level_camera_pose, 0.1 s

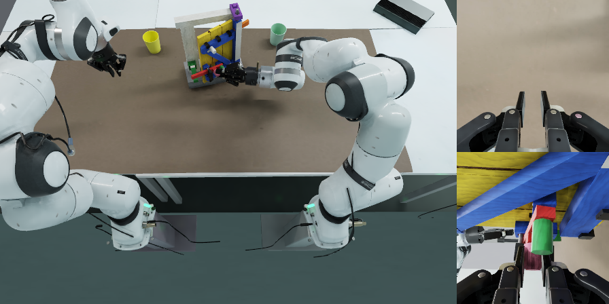R -41 886 746, -99 0 12, 1 100 4, 20. L -426 799 674, -1 100 9, 100 0 9, 22. Camera 1034, 0 92 40, 100 0 0
R490721436401500512501600504020 L394700418499600509600500509022

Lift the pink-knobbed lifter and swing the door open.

R493722436400500497500600501000
